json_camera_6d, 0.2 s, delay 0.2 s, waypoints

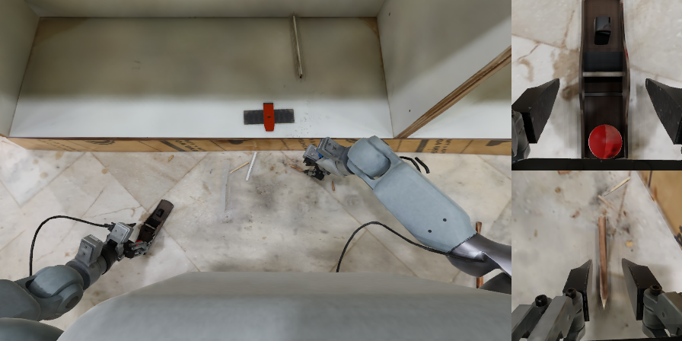R 170 -7 925, -33 8 94, 45 -86 23, 27. L -349 187 854, 24 -22 94, 89 44 -13, 73. Camera 927, 0 -27 -96
{"right": {"position": [0.170, -0.007, 0.925], "rotation": [-0.830, -0.499, -0.249, 0.448, -0.863, 0.234], "gripper": 0.027}, "left": {"position": [-0.349, 0.187, 0.854], "rotation": [0.386, -0.872, -0.302, 0.890, 0.438, -0.127], "gripper": 0.073}}

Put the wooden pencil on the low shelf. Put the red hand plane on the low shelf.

{"right": {"position": [0.167, -0.004, 0.932], "rotation": [-0.825, -0.508, -0.246, 0.457, -0.857, 0.237], "gripper": 0.026}, "left": {"position": [-0.346, 0.187, 0.865], "rotation": [0.383, -0.874, -0.299, 0.889, 0.437, -0.136], "gripper": 0.074}}
